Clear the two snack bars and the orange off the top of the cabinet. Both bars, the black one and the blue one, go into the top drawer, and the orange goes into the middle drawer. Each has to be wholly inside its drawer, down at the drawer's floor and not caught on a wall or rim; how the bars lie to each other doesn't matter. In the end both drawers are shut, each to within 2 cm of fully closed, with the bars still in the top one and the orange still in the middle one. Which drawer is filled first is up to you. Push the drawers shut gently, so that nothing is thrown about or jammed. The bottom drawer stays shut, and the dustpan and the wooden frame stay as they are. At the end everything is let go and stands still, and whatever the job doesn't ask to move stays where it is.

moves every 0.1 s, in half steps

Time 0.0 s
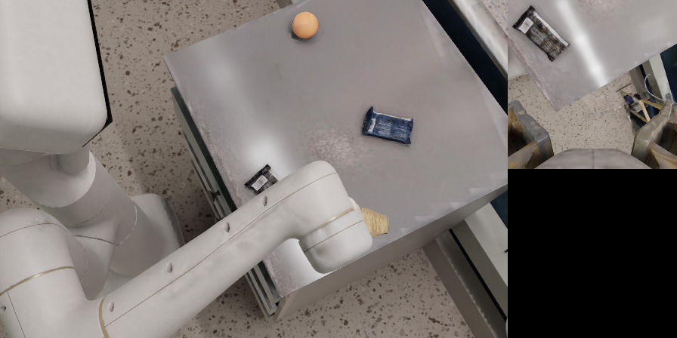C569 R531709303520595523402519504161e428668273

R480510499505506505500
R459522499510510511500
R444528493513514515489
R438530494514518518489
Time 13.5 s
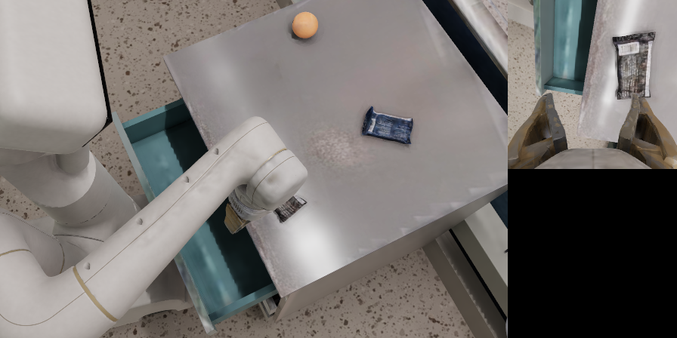C569 R499734316495600503419498441096e416666276

R519506506499492496500
R516506504499492496500
R514506503499494496500
R510504502499496498500
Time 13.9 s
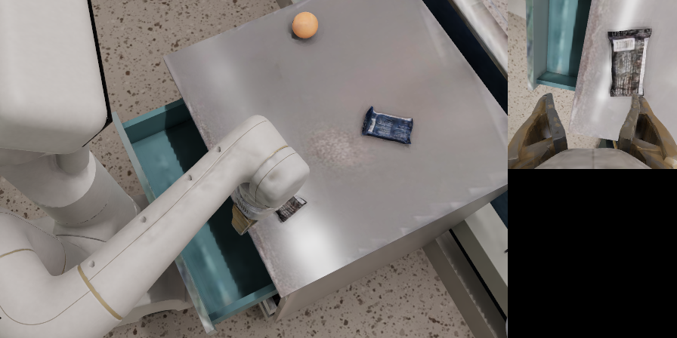C569 R502735316498600502422500438096e417666276

R511504505499494498500
R511506505499494498500
R511504505499496498500
R505504503
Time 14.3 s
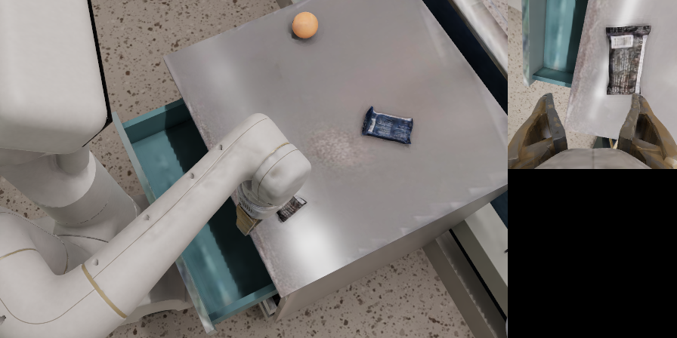C569 R504735316500600500424500435096e418666276

R503502505
R501502504
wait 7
R509506525
R517512549
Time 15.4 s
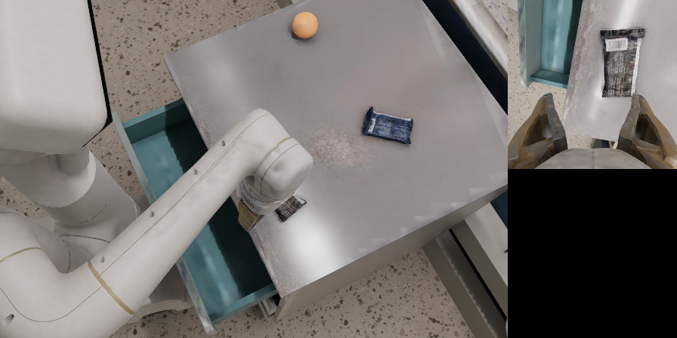C569 R505736320500600500423500436096e421667276

R521526560
R519536560
R512532544
R506536520
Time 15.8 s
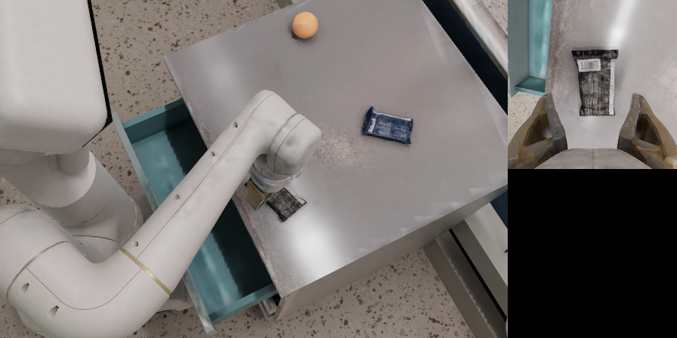C569 R508742330500600500424501435096e430667277

R501546502
R499546498
R499538496
R499520498500500500460
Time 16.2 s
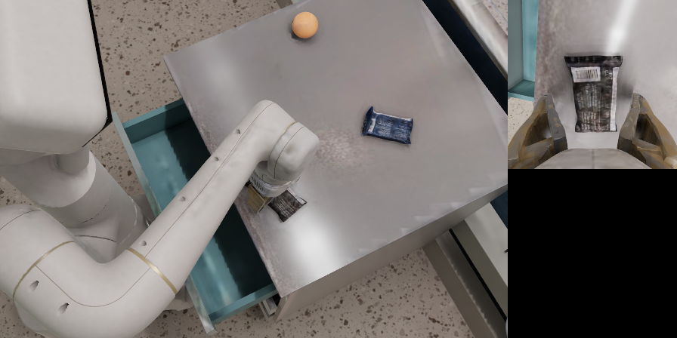C569 R509750331500600500424500435089e431668277

R499506498500500500460
R500502498500500500460
R500500498500500500460
R499500498500500500460
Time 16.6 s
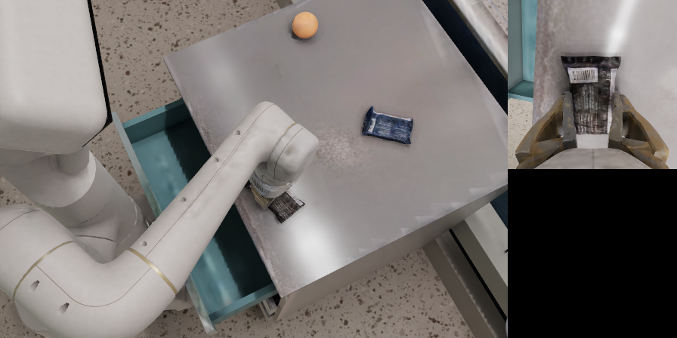C569 R508751330500600501424500435050e431668277

R500500498500500500460
R500500498500500500460
R500500500500500500460
R495476497
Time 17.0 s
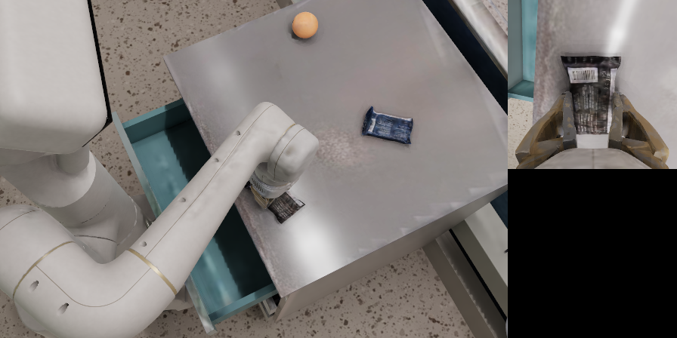C569 R508750330500600500424500435050e430668277

R489450493
R475436486
R460436478
R475460484
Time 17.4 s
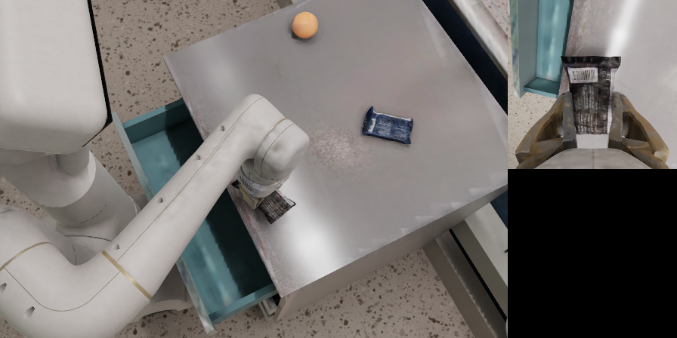C569 R503740327500600500424500435050e423667277

R495484497
hold
hold
R492498500500508500490
R484498500500516500490
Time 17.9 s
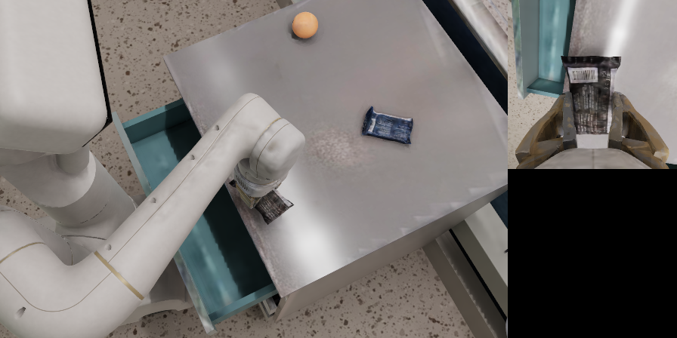C569 R501738327500600500421500438050e420666277

R474500498500526500490
R466500498502534499490
R462500497502536499490
R462498495500536498490
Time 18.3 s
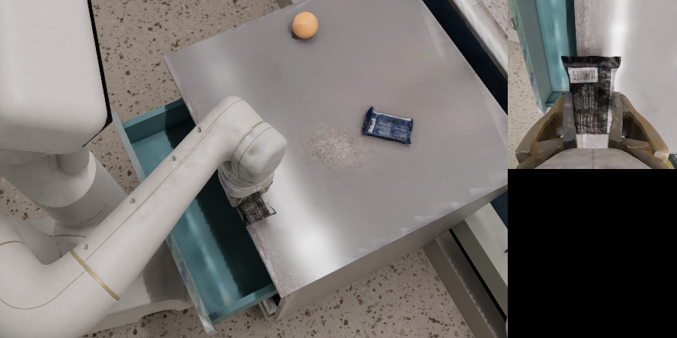C569 R494739326500600502408501460050e413666277

R464498498500536498490
R462498497502536499490
R462498497502536500490
R462498497502536500490
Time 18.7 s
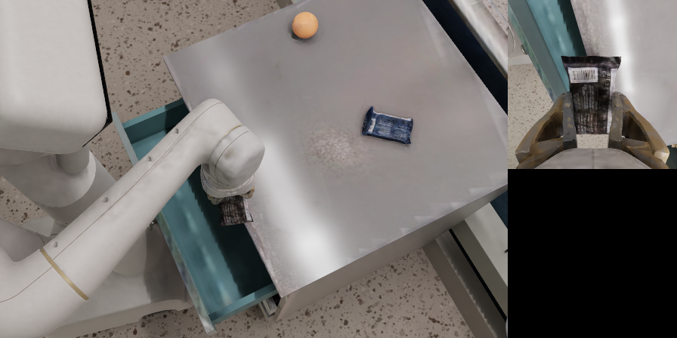C569 R487739326501600503401501486050e403665279

R462500497502536499490
R462498495500536498490
R462498497500536498490
R462500497500538498490
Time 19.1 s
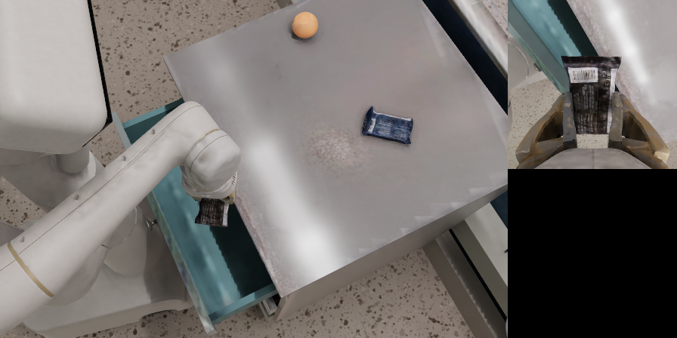C569 R479739325502600504401502514050e393665281

R462498497500538498490
R462498497502536499490
R464502498502536499490
R466504496500538498490
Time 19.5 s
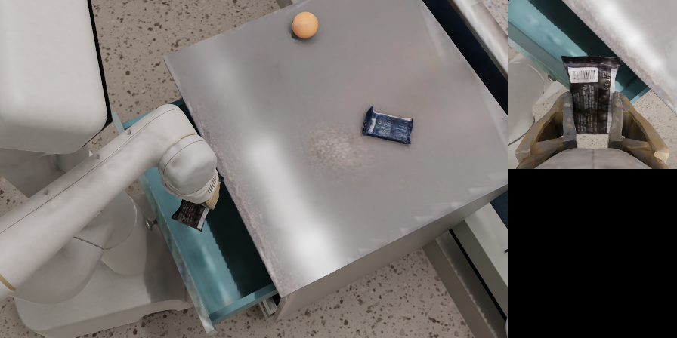C569 R471739325504600504409502541050e382666286

R471508500500536498490
R475512500502536499490
R479518501502536500490
R483522502500538500490
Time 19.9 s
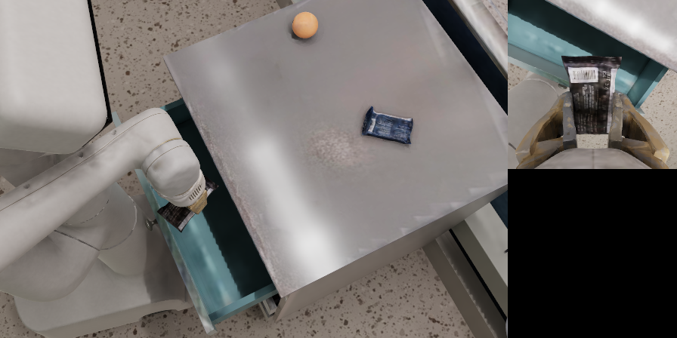C569 R466743325505600504424501565050e375667291

R489528504500538500490
R493532504502536499490
R495536505502536499490
R497536503500536500490e498498508
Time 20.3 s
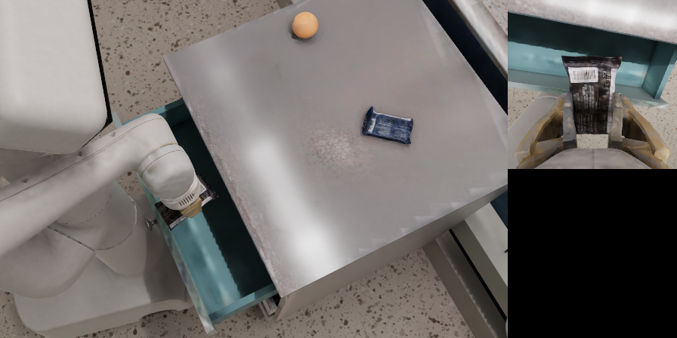C569 R465749326507600504445501584050e373666294

R499548504500530500490e510498502
R501562506502524500490
R501570504501512502490
R506572501
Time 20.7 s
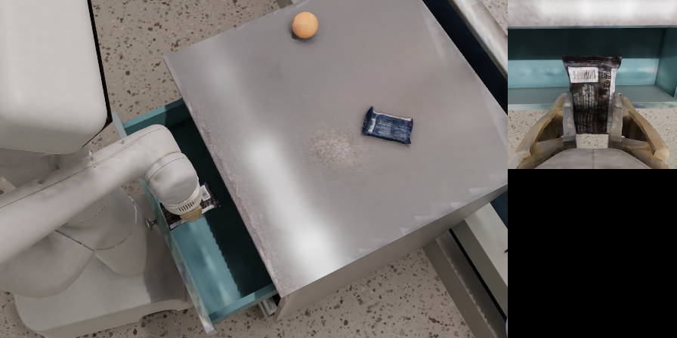C569 R466762327508600504458500591049e376666294

R507572504
R503546503
R503546503
R509562506
